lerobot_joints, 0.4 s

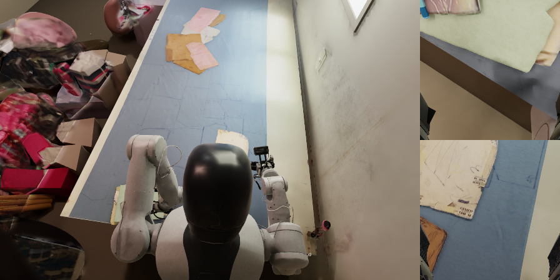R joints -89 -74 90 -127 -75 1 63, 462 -240 173, 83 12 -55, 17 -99 3, 120. L joints -34 -91 76 -127 -117 33 15, 186 291 53, -11 45 -88, 17 -87 -47, 120. Camera -111 -5 1241, 54 3 -84, 4 -100 0
{"right_j1.pos": -88.7, "right_j2.pos": -73.6, "right_j3.pos": 89.8, "right_j4.pos": -127.5, "right_j5.pos": -75.0, "right_j6.pos": 0.8, "right_j7.pos": 62.6, "right_grip.pos": 100, "left_j1.pos": -34.0, "left_j2.pos": -90.8, "left_j3.pos": 75.7, "left_j4.pos": -127.4, "left_j5.pos": -116.6, "left_j6.pos": 32.9, "left_j7.pos": 15.1, "left_grip.pos": 100}

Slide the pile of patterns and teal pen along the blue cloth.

{"right_j1.pos": -88.7, "right_j2.pos": -73.6, "right_j3.pos": 89.8, "right_j4.pos": -127.5, "right_j5.pos": -75.0, "right_j6.pos": 0.8, "right_j7.pos": 62.6, "right_grip.pos": 100, "left_j1.pos": -35.5, "left_j2.pos": -87.0, "left_j3.pos": 77.0, "left_j4.pos": -114.8, "left_j5.pos": -124.0, "left_j6.pos": 39.7, "left_j7.pos": 4.0, "left_grip.pos": 100}
